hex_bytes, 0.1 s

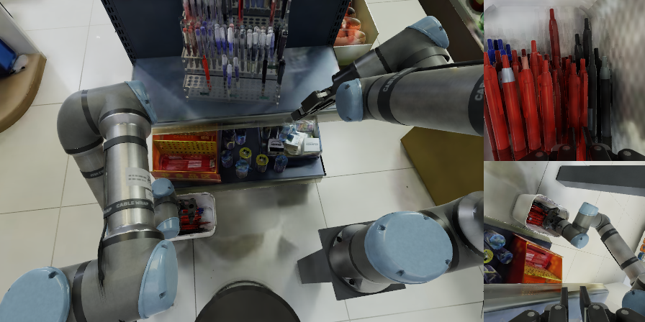R 143 590 400, -73 66 -15, -55 -71 -44, 15. L -266 1185 238, 1 98 -22, 6 -22 -97, 10. Camera 1250, 0 91 42, 100 0 0

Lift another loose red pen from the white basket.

800800800800800800D2480280380E760803800E2F
